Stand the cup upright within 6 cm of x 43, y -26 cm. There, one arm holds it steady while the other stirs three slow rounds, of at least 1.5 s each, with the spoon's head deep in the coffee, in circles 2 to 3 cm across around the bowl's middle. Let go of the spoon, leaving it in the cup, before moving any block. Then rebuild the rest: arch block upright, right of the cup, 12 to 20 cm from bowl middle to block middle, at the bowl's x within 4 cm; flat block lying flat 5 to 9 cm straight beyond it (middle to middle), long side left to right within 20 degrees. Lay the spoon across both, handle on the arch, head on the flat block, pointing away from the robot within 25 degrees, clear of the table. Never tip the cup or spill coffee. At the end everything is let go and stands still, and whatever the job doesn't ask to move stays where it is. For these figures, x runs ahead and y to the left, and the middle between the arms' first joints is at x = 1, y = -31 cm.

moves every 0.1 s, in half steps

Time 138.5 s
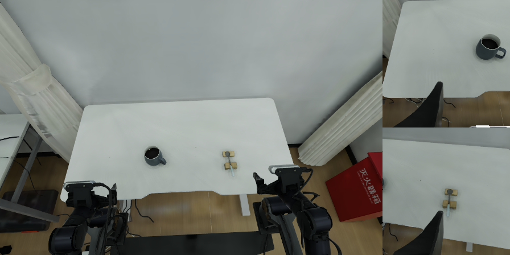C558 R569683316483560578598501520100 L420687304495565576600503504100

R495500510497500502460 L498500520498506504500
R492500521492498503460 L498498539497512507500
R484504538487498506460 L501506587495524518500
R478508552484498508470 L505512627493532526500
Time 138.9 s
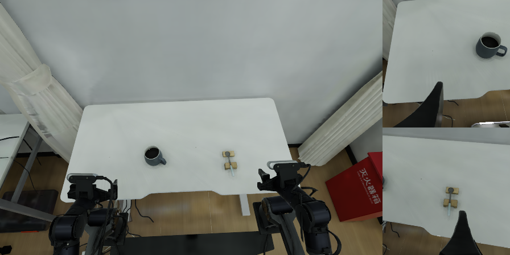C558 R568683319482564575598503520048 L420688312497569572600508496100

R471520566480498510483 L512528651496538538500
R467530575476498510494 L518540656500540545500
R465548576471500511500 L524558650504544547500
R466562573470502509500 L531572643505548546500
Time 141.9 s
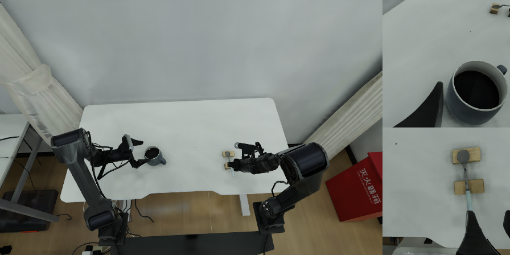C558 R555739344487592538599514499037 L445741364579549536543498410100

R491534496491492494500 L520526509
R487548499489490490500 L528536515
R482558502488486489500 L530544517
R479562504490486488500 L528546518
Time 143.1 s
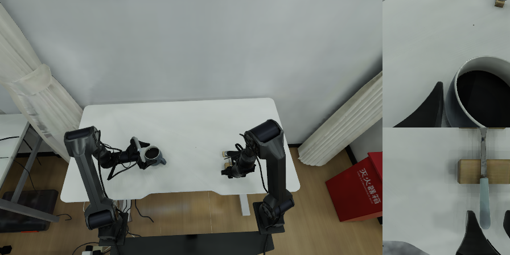C558 R552761342497597523600501509037 L451751367580548536543497410100

R492516514500498500500 L502502503
R491510513
R491512513500498500500
R494514509
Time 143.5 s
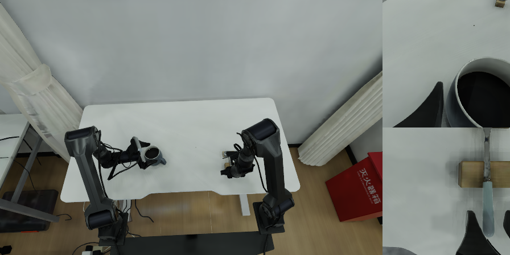C558 R552763342498598522600500509037 L451751367580548536543498410100

R495512510499498498500
R493506511
R493502511
R494500506
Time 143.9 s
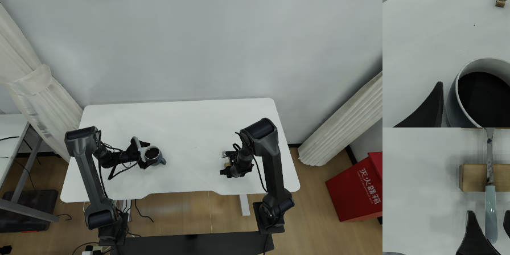C558 R552764343498598522600500509037 L451752367580548537543498410100

R495500503
R495500503
R495500503
R497500502
hold
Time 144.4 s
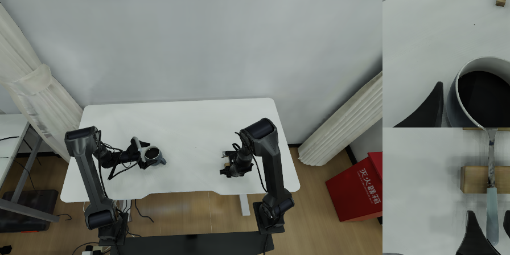C558 R551764344498598522600500510037 L451752367579549536543498410100

hold
hold
R500500500500500500464 L500500500503500501470
R498500501501500502464 L500500500503500501470
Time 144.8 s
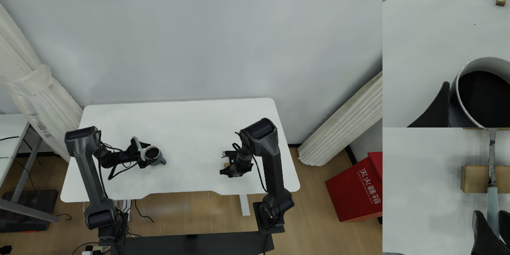C558 R551764344498598522600500510016 L451752367579549537543498410085

R500500500501500502479 L502500499500500500484
R500500500502500499490 L500500500500500500487
R500500500502500499490 L500500500500500500487
R500500500502498499490 L500500500500500500487
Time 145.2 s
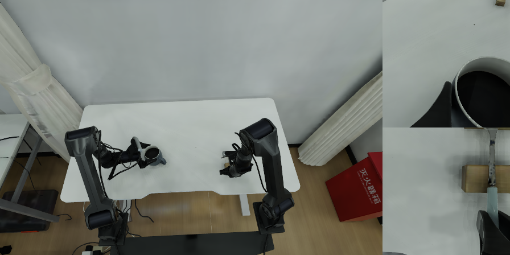C558 R551764343498598522600500510011 L451752367579549536543498410084

hold
hold
hold
hold
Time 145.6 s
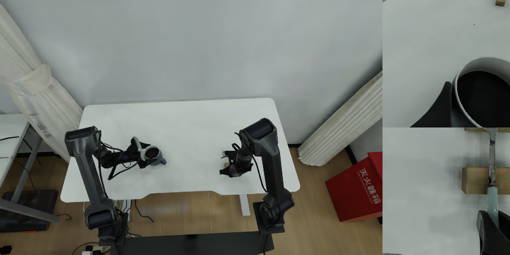C558 R551764344498597523599500510011 L451752367579549536543498410084

R501490502 L500492500
R501480502 L501486497
R497462502499506503490 L500466500
R493448500499510506490 L499448506
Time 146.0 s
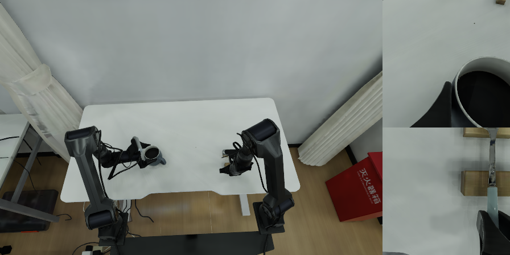C558 R551761345498597524600500509011 L451752367578551536543498410084

R485442498497522514490 L509430525506502498490
R478442495495530518490 L522412543513504494490
R470446498492534521490 L549408559517506489490
R465452501493536523490 L569406572521508484490
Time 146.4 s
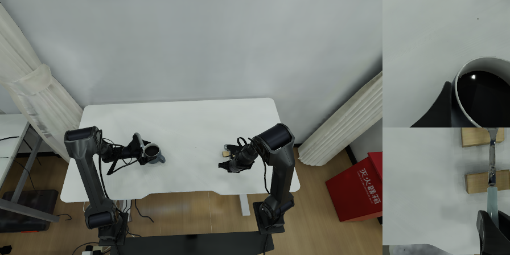C558 R548752345493597522599508493011 L453749371575557534542499409084

R468462501494528520490 L568414566520508483490
R461462510497524521490 L572420566516506480490
R456458516496526524490 L578424567514506481490
R454458517496526524490 L578426567514506481490
